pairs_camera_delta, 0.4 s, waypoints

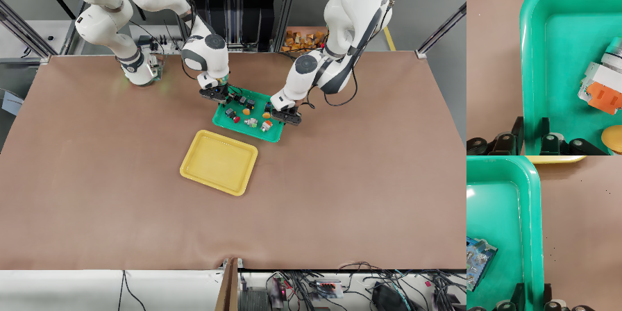R -58 -265 994, 1 37 93, -94 -32 14, 18. L 242 -167 946, 3 37 93, -94 -31 15, 16. Camera 939, -2 -34 -94

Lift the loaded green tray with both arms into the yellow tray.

R: position x=-89 y=+136 z=-59 rotation rx=+2.0 ry=+0.1 rz=-0.4 grip=-18 | L: position x=-89 y=+139 z=-56 rotation rx=+2.0 ry=-0.8 rz=-0.1 grip=-16
